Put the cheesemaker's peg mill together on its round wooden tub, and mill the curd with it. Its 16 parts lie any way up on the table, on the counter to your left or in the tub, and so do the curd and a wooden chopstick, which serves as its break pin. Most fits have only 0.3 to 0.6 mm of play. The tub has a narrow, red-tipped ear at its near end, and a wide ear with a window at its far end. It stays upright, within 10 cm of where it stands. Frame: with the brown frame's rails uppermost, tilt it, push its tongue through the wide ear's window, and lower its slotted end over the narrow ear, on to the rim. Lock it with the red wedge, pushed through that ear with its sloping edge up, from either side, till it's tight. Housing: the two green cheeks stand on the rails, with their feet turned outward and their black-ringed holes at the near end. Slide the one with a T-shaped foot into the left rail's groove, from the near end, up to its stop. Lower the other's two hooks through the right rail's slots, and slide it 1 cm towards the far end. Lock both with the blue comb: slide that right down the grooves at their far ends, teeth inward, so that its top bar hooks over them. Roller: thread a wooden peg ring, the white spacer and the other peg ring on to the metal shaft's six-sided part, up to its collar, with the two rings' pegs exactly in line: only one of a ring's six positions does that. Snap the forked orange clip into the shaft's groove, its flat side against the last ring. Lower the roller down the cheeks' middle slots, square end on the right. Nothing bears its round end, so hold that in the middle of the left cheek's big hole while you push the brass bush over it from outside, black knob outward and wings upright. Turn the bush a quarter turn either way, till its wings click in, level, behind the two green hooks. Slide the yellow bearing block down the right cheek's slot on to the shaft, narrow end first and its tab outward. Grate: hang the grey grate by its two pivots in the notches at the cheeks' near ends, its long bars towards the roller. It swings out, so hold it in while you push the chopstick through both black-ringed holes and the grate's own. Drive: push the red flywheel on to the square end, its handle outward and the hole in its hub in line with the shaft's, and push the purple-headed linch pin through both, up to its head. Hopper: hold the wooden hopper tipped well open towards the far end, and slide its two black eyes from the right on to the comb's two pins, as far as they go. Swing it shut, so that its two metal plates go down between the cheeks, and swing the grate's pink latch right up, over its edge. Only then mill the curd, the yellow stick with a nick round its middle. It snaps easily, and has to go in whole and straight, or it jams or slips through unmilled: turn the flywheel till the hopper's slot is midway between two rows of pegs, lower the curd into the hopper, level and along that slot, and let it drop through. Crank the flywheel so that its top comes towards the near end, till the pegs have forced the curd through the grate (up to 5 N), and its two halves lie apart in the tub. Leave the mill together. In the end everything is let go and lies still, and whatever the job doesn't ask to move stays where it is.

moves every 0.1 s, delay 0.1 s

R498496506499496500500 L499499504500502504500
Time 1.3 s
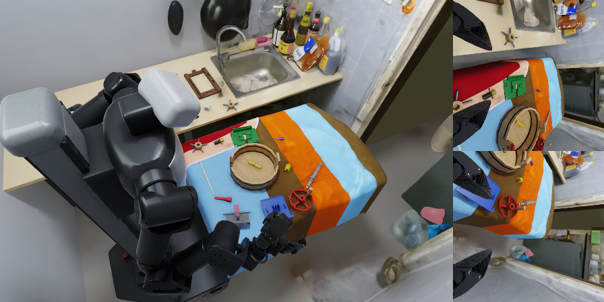C555 R558743339565555553564499423093e445738301 L467745477582556510513500401093e350709418

R497491512498492500500 L498499509499504508500
R495483526496484499500 L497493520500508514500
R493478535494479499500 L495492528500510520500e521497609
R492481540492475498492 L496488537502511523500e531476621
R491485543492473498492 L494488540502512525500
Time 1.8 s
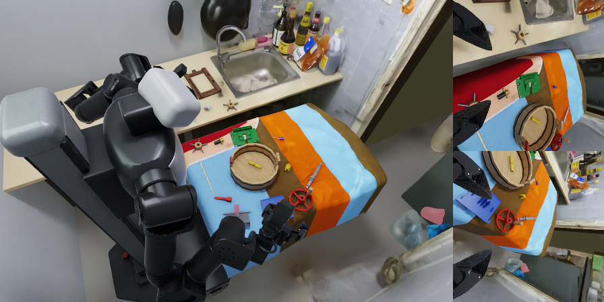C555 R555737350550559563581494441092e458735290 L464746482566575498501496400093e356709450

R490493543492473499484 L495487539501513525500
R491495543492473499488 L495490535500513525500
R491501542492474500483 L492493535500512526500
R491503542492474499488 L491495533499512527500
R490508542492473499484 L491495531498512527500
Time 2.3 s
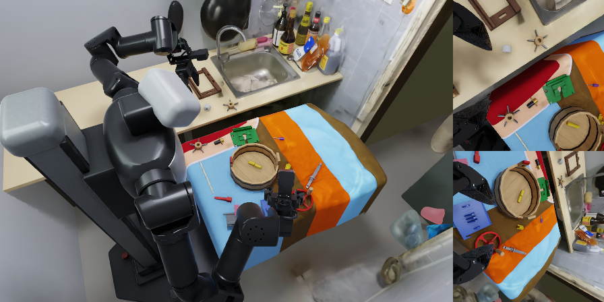C555 R549734372518568571598488487073e483725282 L460741500524596486481491402093e375679491

R490510542492473500489 L492497529498512527500
R491515541492474500484 L490498529498512528500e552493517
R492517541492474499488 L489498531497514531500e558478513
R491523541492474500492 L487497533497514533500e566459509
R491525542492473499500 L483489544499515536500e575445503
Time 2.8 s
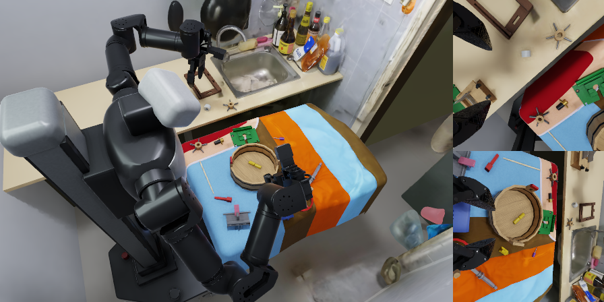C555 R544742393486577562593488536053e505717291 L458740511484597481468477408093e399666500

R491528540492475499500 L480482553501515538500e581442495
R492528538492477500500 L480479556503513535500e580452488
R493530534493479500500e523485544 L488484540504507522500
R494530531494480500500e520483543 L492495520502504514500
R496532526494482499500 L495500509500502507500
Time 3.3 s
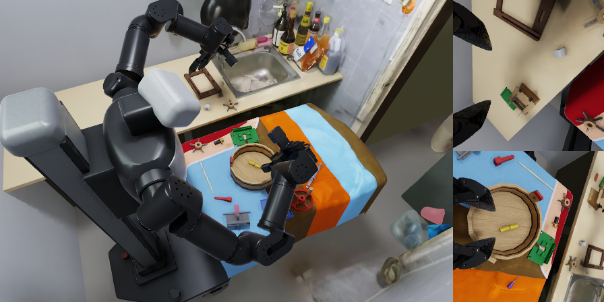C555 R539756412464584541568494573052e517712313 L453735528438578488464459416093e428649498

R495534526494483499500 L498500503
R496527519495488500500 Le508490495
R498519514496492500500 Le510487494
R501510506498496500500e505490513 L499497504
R500503502e505492503 L499499503
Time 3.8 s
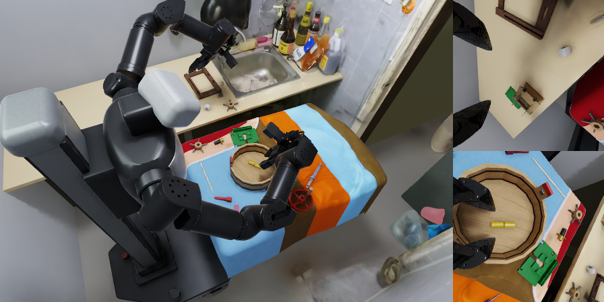C555 R536769422457586526550499587052e520708332 L452735529435575489465457417093e434647496

R503500498
hold
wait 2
R498507501500501500495
R495514502500501500495
R490522502499501500494
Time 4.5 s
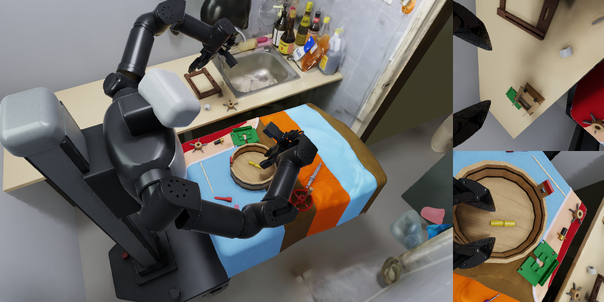C555 R536770423457587526550499587050e521707333 L452735530435575489465457417093e434647496

R488525503499500500494
R489521503499500501494e498502503
R491517503500500501494e500500502
R494513502499500499494
R494512502499500500495
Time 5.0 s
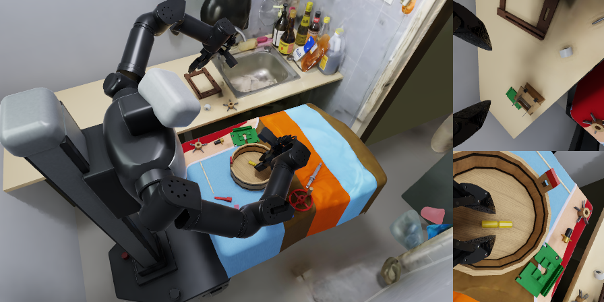C555 R532780424457587525551500586041e520709334 L452735530435575489465457417093e434647496

R493510503
R494510502
R497506501
R498503500
R499501500500500500495
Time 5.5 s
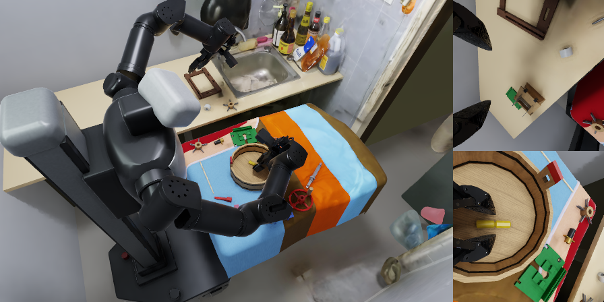C555 R530783426457587525551500586038e519710335 L452735530435575489465457417093e434647496

R499501500500500500495
R499501500500500500494
R499501500500500500494
R499501500500500500494
R499501499500500500494
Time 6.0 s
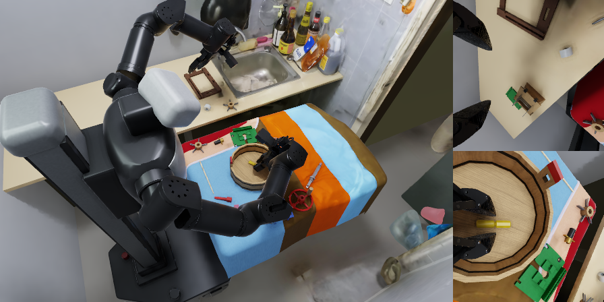C555 R530783426457587525551500586031e519710335 L452735530435575489465457417093e434647496

R499500499500500500494
R499500500500500500494
R500500500500500500494
R500500500500500500494
R500500500500500500494
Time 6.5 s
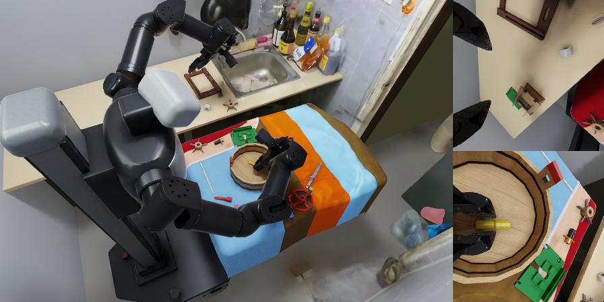C555 R530783425457587525551500586023e519710335 L452735530435575489465457417093e434647496

R500500500500500500494
R500500500500500500494
R500500500500500500494
R500500500500500500494
R500500500500500500494
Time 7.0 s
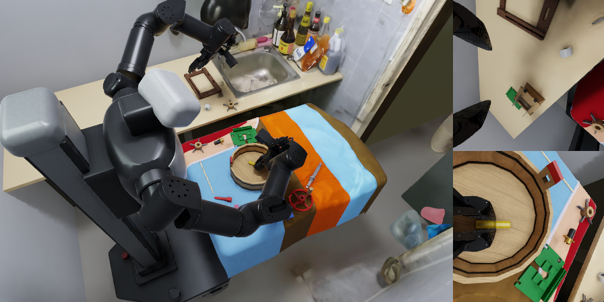C555 R530783425457587525551500586015e519710335 L452735530435575489465457417093e434647496

R500500500500500500495
R500500500500500500495
R500500500500500500507
hold
hold
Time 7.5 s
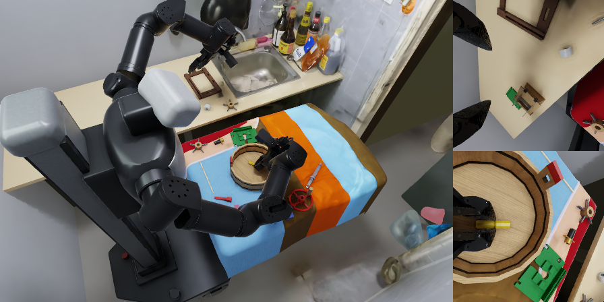C555 R530783425457587525551500586015e519710335 L452735530435575489465457417093e434647496

hold
R500495500 L499506504502503498500
R500489500 L499511508503506497500
R502476499 L498523515504511494492
R504467499 L498532522506515492492e487500503
R499460503503499498500 L496539524507518491484e482503505
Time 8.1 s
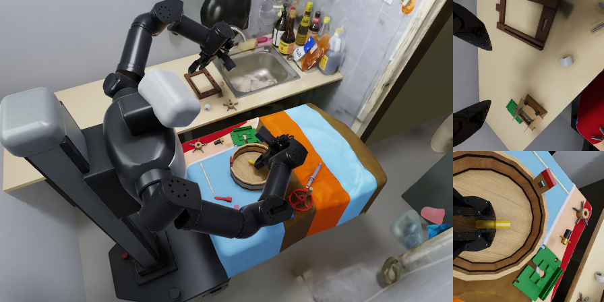C555 R530778425457587524551501586015e520709333 L452742536440580502452466419090e430648497

R492457505503498498500 L495540527508520490487
R486455506504497498500 L494544526507520489487
R486454506505498497500e510486488 L494545526508520489492
R481452506506498496500e510485488 L494542523507518491500
R478451507506497495500 L494539520506517492500
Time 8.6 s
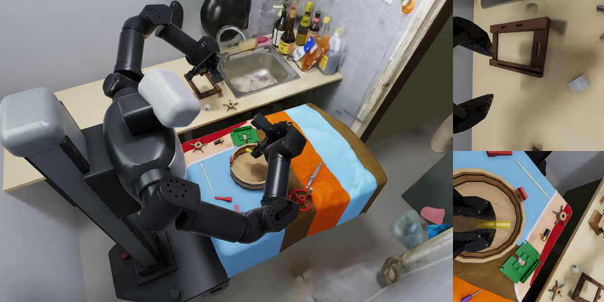C555 R525757427459587529549494587015e523704327 L451763552463586534421490439072e418653500

R469450509507497496500 L495528515504512494500
R466449510508498496500 L493521507502507496500
R457457511508503497500 L499509504501504498500
R452464512508508498500 L498504499
R448491511504515502500
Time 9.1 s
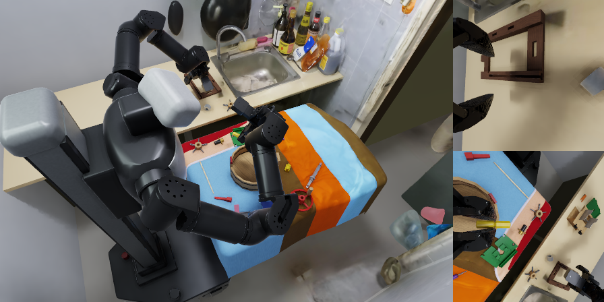C555 R508734431466585540552481584015e524702326 L450773558477587544412500453071e411658502

R449513509501522505500
R454536504497524507500
R459544503496524507500
R468554501494523507500
R470557500494521507500
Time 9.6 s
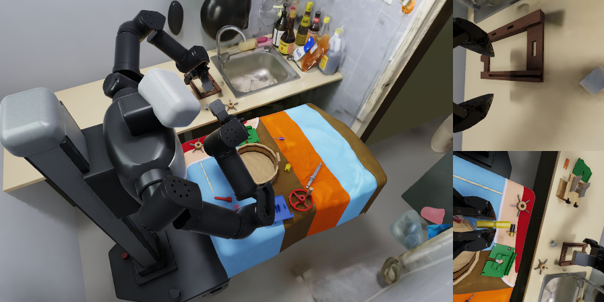C555 R490745436480583551583487554015e513716334 L450773558476587544412500453071e411658502

R475568497492522508500e413561508
R474578496492523508500e408553502
R473575494492518507500e418540496
R477555493494510507500
R494529499498505503500
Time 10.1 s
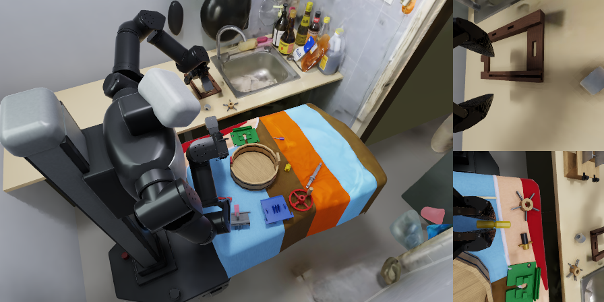C555 R482773436488586549596498528015e481737336 L450773558476587544412500453071e411658502

R497516498e486504496 Le499501500
R499512499e489503496
R500508501
R498505499
hold
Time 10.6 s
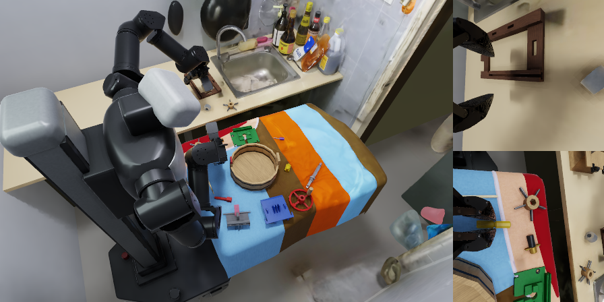C555 R481781435488587548597500525015e472740334 L450773558476587544412500453071e411658502

hold
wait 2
R500503500
R500506499499499499500
R500508498
R501507498
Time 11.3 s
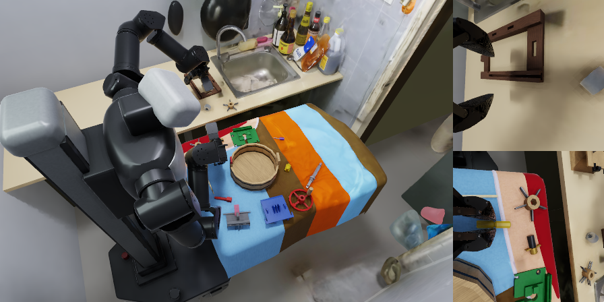C555 R481782435488587548597500525015e472740334 L450773558476587544412500453071e411658502

R501507498
R501506498
R500506498
R500506499
R501504499
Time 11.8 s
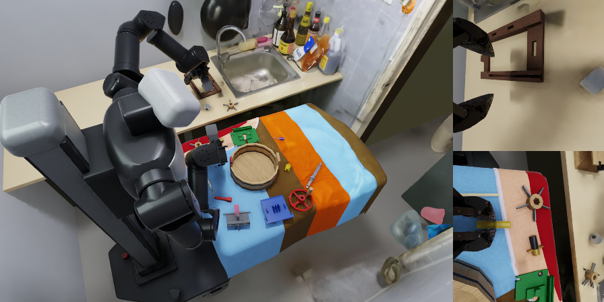C555 R481785435488587547597499526015e471740333 L450773558476587544412500453071e411658502

R500502499
hold
hold
R501501499499499500514
R501501499499499500509
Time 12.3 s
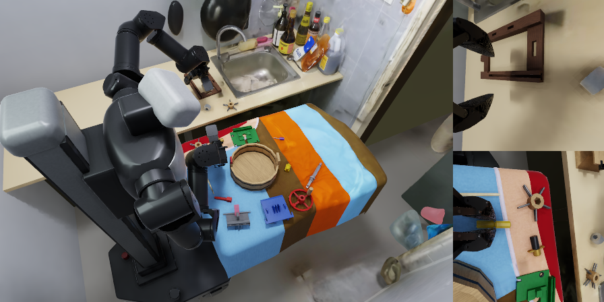C555 R481785435488587547597500526016e470740333 L450773558476587544412500453071e411658502

R501500500499500499506
hold
hold
hold
hold
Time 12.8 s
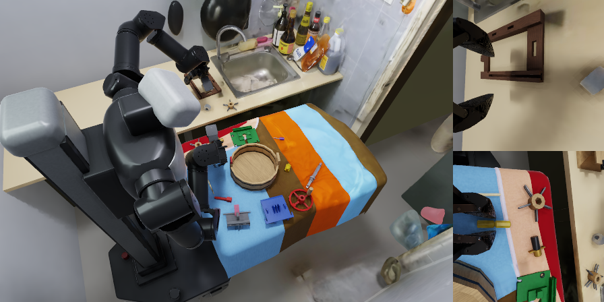C555 R481785435488588546596499526023e471740333 L450773558476587544412500453071e411659502

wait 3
L498507503500500500485
L496513507500500500485
L494518510500500500478
L494520511501500500485
L494519510501500500490
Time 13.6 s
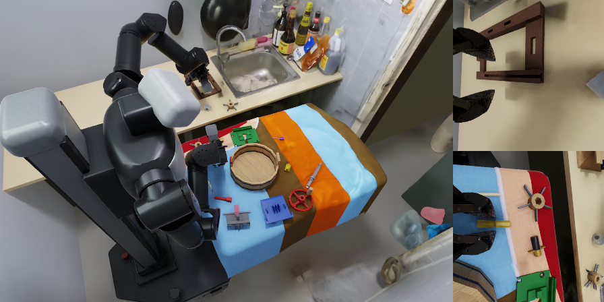C555 R481785435488588546596499526023e471740333 L449779561477587544412501453053e413661502

L495516508
L497513507
L497512507
L498510506
L498507505
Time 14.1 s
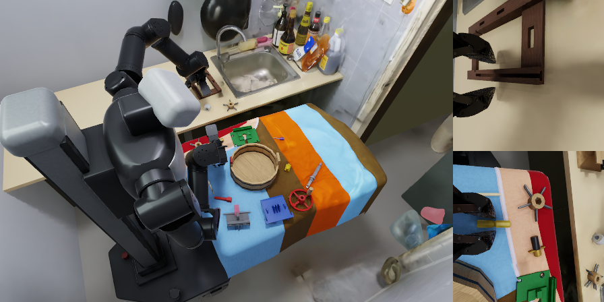C555 R481785435488588546596499526023e471740333 L446786564477586545412501453046e416666502

L500503503
hold
L501500500500500500460
L501500500500500500460
L501500500500500500463
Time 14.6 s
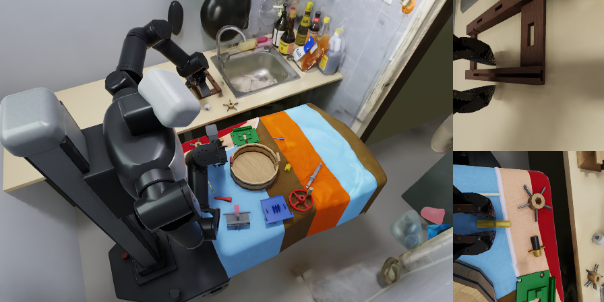C555 R481785435488588546596499526023e471740333 L446788565477586545412501453031e417667502

L500500501500500500477
L500500501500500500477
L500500500500500500477
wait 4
R501495497 L501494500
R502489494 L501488500
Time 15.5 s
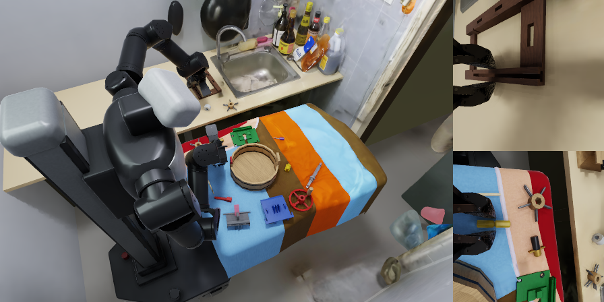C555 R481785434488588546596500526023e472740333 L446787565477586544412500453024e416666502

R504481491 L502477499
R505475490501498499500 L502469496
R512468494501491495500 L510467484500507498490
R519464497500484491500e543485503 L517469473500513497490
R526461500499481488500e548478506 L521473458500518496490
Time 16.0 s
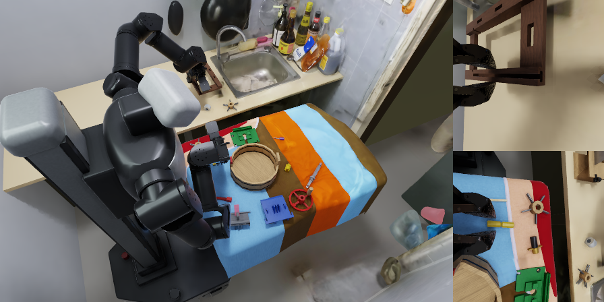C555 R483774430486588545594497535023e484736333 L449775561480586547409501459024e408659501

R527462501499481488500 L524472454500521496490
R531461500498480488514 L524473450500523497490
R533462498497480488514e551463501 L525471452502524497490
R542460496497479488539e552457496 L524475450502525498490
R548458493496477487532 L524477450501525499490
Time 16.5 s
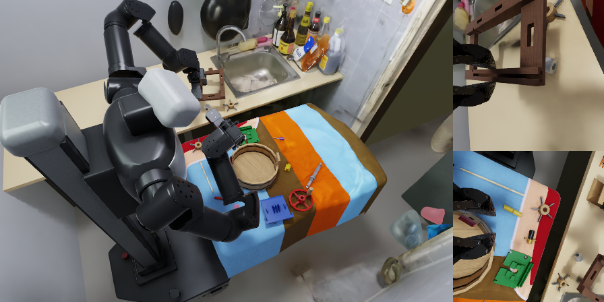C555 R496756429488593535572484567037e506723334 L462761537505586550400507498024e402643497

R555465490496480488537 L524479449502525499490
R558474488496482490523 L526480449502525499490
R561488485496486493527e528462477 L525484447502524500490
R562496484496489495519e525461477 L526484448502525500490
R562508481496492496512 L527486446502525501490
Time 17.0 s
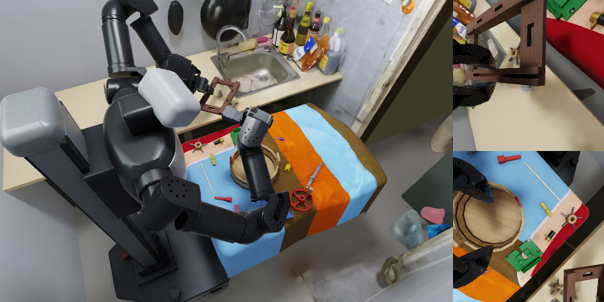C555 R522744423492597525541481589084e523705327 L475752511528584546409508542024e407630492

R558517483498494497505 L527487446502524502490
R552524484500497499500 L528490445502524502490e515495497
R547525485501499500500e505489486 L529491445502523503490e516498499
R541527487502500501500e503492488 L529495444501522504490
R538527487503501500500 L531495443500523504490
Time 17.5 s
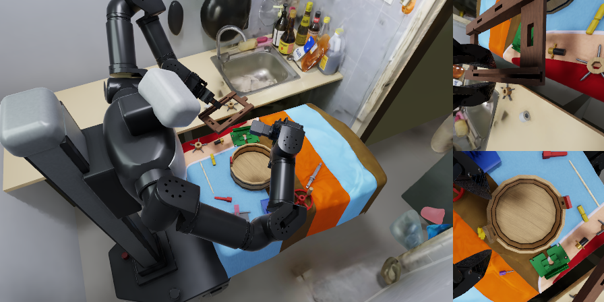C555 R548754416493597523531480593093e527698319 L488747484541585534434502575024e416625489

R534529489504501500500 L530498444500522505490
R533532488504501501500 L531500445500521505490
R526526490503502501500 L530503448499519506490e540504492
R518519493503502501500 L528505451498517506490e539505490
R507509498 L527507456498515505490
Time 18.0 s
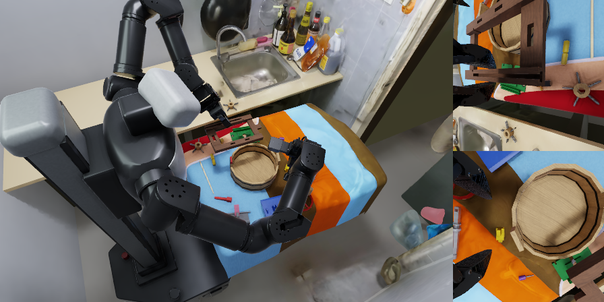C555 R564767411494595530532473591093e527698317 L501748457540590518465497593024e434625485

R502505498 L525510458498515505490
L522514461497514506490
L521518463497513506490
L518517474498509504490
L516516483498506502490
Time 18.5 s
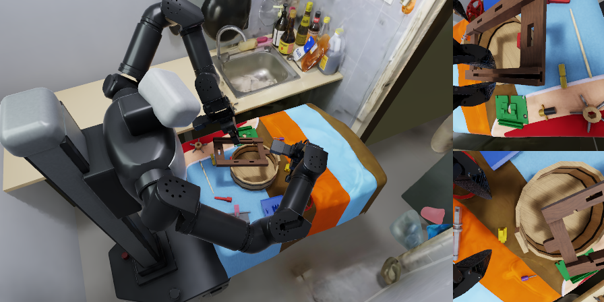C555 R565768411494595531532472591093e526699318 L511755437533594505488499599024e452628477

L513513493499503501490
L511512498
L507506500
L503502499
L503499500
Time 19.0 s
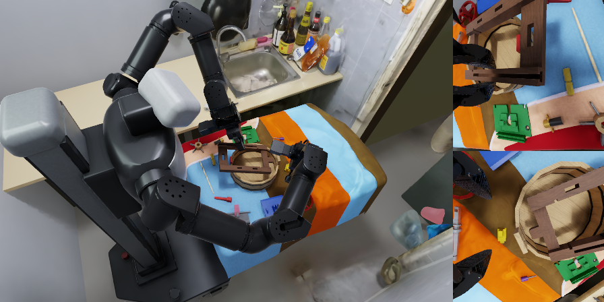C555 R565768411494595531532472591093e526699318 L515761435531595502492500600024e459632474

L503499500
L502499500
L502499499
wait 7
L504500501
L507501501
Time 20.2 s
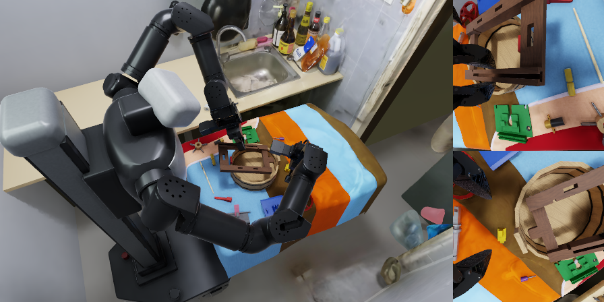C555 R565768411494595531532472591093e526699318 L516760434531595502492500600024e459632474

L507501501
L506501500
L505501500
L503501500
L503501500
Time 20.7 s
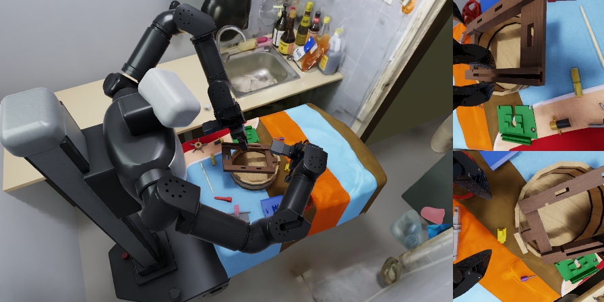C555 R565768411494595531532472591093e526699318 L520761435532595502492500600024e461632473

L503501501
L504501501e500505504
L504501500e500505504
L503500500
L503500500
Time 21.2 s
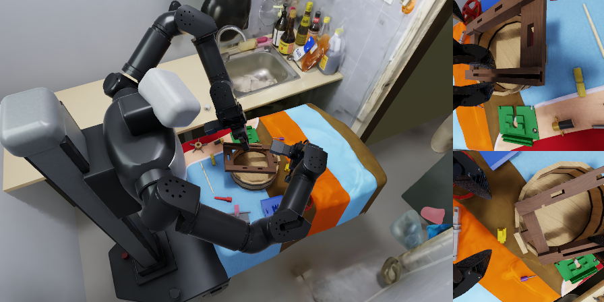C555 R565768411494595531532472591093e526699318 L521761435531595502492500600024e461634473

L502500500
hold
hold
hold
L503500500
L505501500
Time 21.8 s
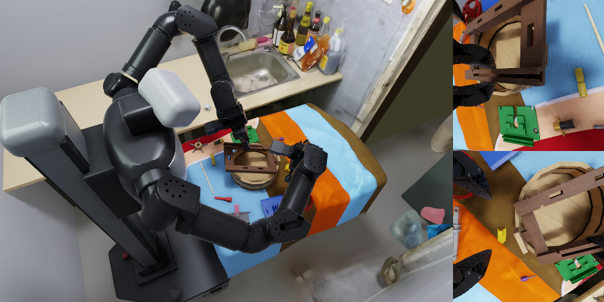C555 R565768411494595531532472591093e526699318 L522761435531595502492500600024e461634473

L505501500
L504501500500500498490
L504502500
L503502500500500498490
L502501500
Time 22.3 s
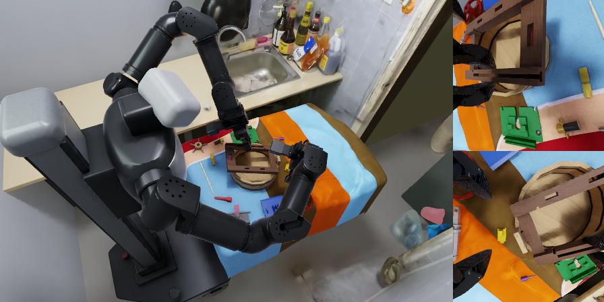C555 R565768411494595531532472591093e526699318 L524762435533594502492500600024e462635473

hold
hold
hold
hold
hold
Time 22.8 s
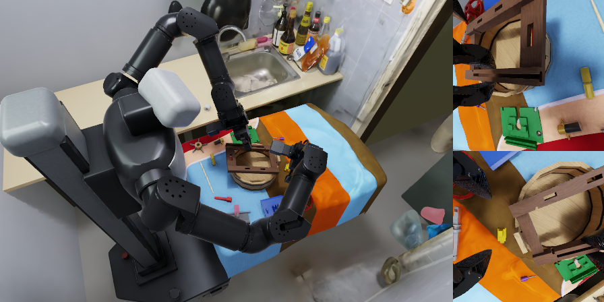C555 R565768411494595531532472591093e526699318 L524762435533594502492500600024e462635473

L501501500500500498490
L501502500500500497490
L501502500500500497490
L501502500
L501503500500500497490
L500504500501500496490
